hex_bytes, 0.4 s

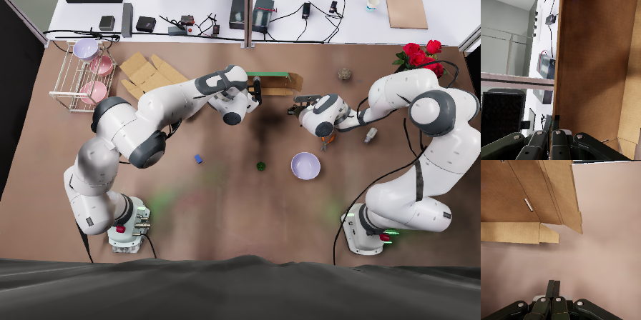R 267 1171 686, -14 70 70, 99 8 12, 1. L 6 1027 774, 13 44 89, 11 88 -45, 4. Camera 1219, -1 95 32, 100 1 0

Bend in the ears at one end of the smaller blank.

800800800800800800FB67FA85D85D9C87EF7F7FFF
